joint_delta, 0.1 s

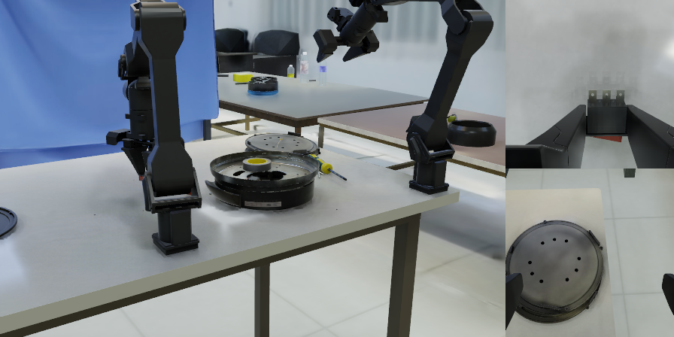R joints 1 71 73 -44 -1 1, 354 -301 273, 74 3 -67, 2 -100 -2, 86. L joints -10 99 65 -58 0 55, 287 260 50, -2 1 -100, -91 -42 2, 21. Camera -805 625 385, 83 -48 -28, -50 -86 0

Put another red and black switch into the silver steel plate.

L477454577378500506488
